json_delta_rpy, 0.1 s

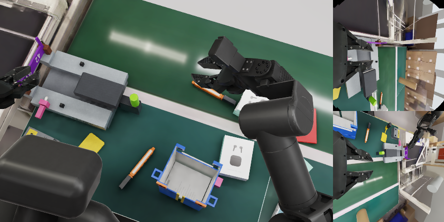R 482 -159 337, 21 66 -72, 98 -16 14, 33. L 367 325 200, 83 -16 -53, -14 -99 9, 33. Camera 51 -217 1200, 32 11 -94, 34 -94 0

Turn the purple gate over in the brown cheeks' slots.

{"right": {"position": {"x": -1.2, "y": 12.5, "z": 5.5}, "rotation": {"roll": -0.9, "pitch": 0.0, "yaw": 2.4}, "grip": 0.29}, "left": {"position": {"x": -0.2, "y": 4.5, "z": -0.9}, "rotation": {"roll": 0.2, "pitch": -0.1, "yaw": 0.6}, "grip": 0.29}}
